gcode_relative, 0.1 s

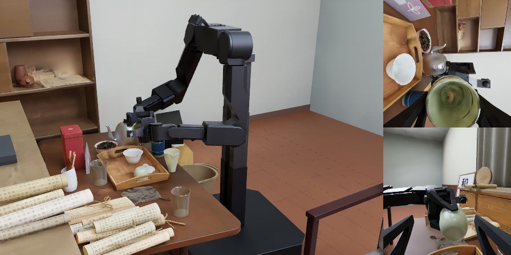R 462 -43 249, 16 93 34, 98 -17 -1, 84. L 487 20 224, 26 -95 -19, -1 -20 98, 58. Base. Camera 846 1667 838, -33 -88 -34, -94 35 0

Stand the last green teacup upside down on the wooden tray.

T1 G91 G1 X0.0 Y0.0 Z0.0 A0.0 B0.0 C0.0 S85.2
T2 G91 G1 X-6.2 Y-1.9 Z6.3 A-3.6 B0.8 C0.1 S43.1
